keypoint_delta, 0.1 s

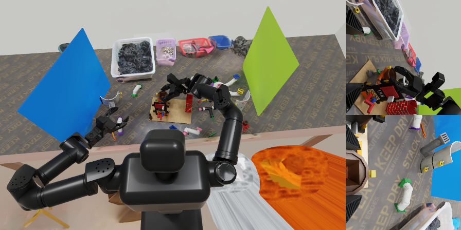R -90 1068 760, -78 61 9, 11 -1 99, 70. L -301 974 567, 55 23 80, 76 24 -60, 77. Camera 1178, -1 87 49, 100 1 0

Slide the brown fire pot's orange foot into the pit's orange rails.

R499500495503500539494501457 L500500500503501498496499503
